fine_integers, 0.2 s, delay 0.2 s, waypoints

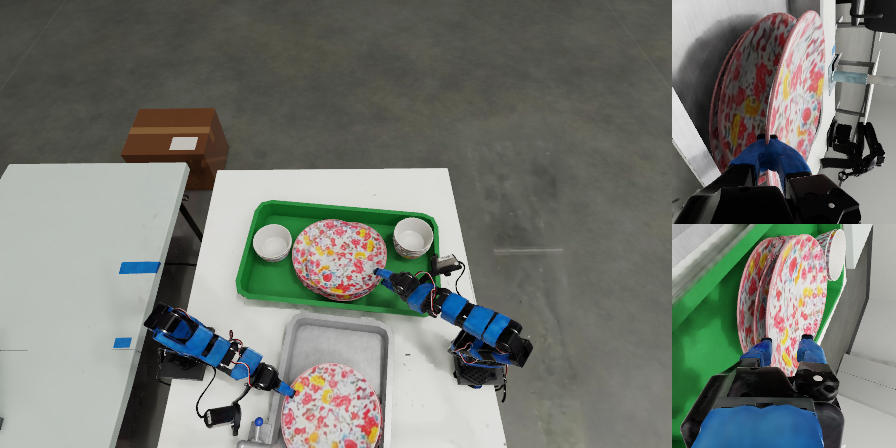R 152 -120 131, 50 67 -55, 33 44 83, 30. L -100 76 92, -33 -82 -48, -16 -45 88, 2. Camera -199 -33 934, 53 4 -85, 5 -100 -1
15214,-11995,13089,7951,23996,12871,2953,-10003,7610,9164,20443,-3703,-2478,180

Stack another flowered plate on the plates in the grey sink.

15424,-11857,12524,7866,24214,12835,2994,-10161,7335,8722,20395,-3598,-2413,0
